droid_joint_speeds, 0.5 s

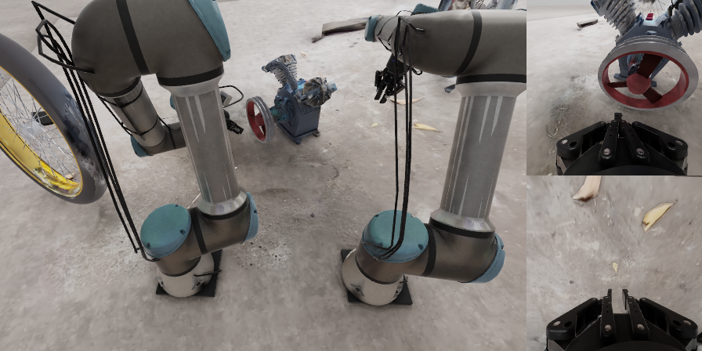R joints -96 -126 -70 -84 104 -128, 665 -392 134, -15 25 -96, -86 -51 0, 25. L joints -68 -104 -137 -9 54 -122, 535 153 76, 48 -44 -75, -67 -74 1, 0. Camera -334 -3 754, 68 6 -73, 5 -100 -3

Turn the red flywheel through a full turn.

[0.00, 0.00, 0.00, 0.00, 0.00, 0.00, 0.71, 0.00, -0.04, 0.01, -0.03, -0.12, 0.13, 0.99]
